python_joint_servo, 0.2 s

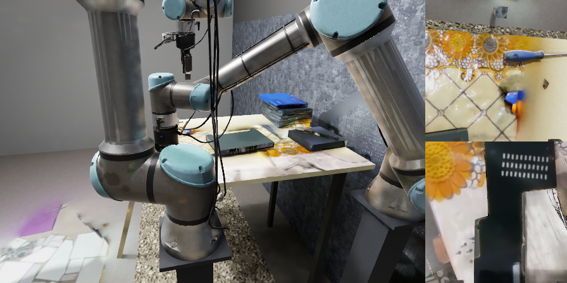R joints 147 -54 86 -122 -90 -102, 260 346 40, 0 0 -100, -36 -93 0, 74. L joints 69 -85 91 -107 -86 68, 593 240 308, 20 0 -98, 98 3 20, 72. Camera -443 336 462, 89 -18 -41, -20 -98 0
right.servo_j([2.568, -0.940, 1.496, -2.127, -1.574, -1.772])
right.gripper.move(0.074)
left.servo_j([1.212, -1.475, 1.584, -1.865, -1.501, 1.187])
left.gripper.move(0.072)

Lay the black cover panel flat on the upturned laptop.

right.servo_j([2.568, -0.924, 1.501, -2.144, -1.574, -1.773])
left.gripper.move(0.073)
